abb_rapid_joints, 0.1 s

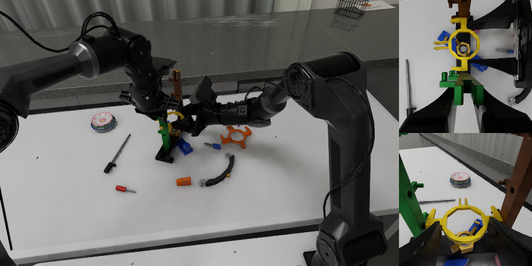R joints 14 120 -59 -68 -56 35, 401 -10 93, 36 87 -34, 92 -39 0, 53. L joints -40 103 -89 5 57 -18, 344 36 154, 34 -16 -93, -40 -91 1, 18. Camera -172 -31 582, 72 -4 -70, -9 -99 -4
T_ROB_R: MoveAbsJ [13.7,119.6,-58.6,-68.1,-55.8,34.5], vmax, fine, tool0;
T_ROB_R: g_MoveTo 53.4;
T_ROB_L: MoveAbsJ [-40.2,103.2,-89.3,4.6,56.9,-18.2], vmax, fine, tool0;
T_ROB_L: g_MoveTo 17.9;

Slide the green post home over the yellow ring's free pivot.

T_ROB_R: g_MoveTo 12.9;
T_ROB_L: MoveAbsJ [-40.1,104.0,-90.6,4.7,57.2,-18.1], vmax, fine, tool0;
T_ROB_L: g_MoveTo 0.0;
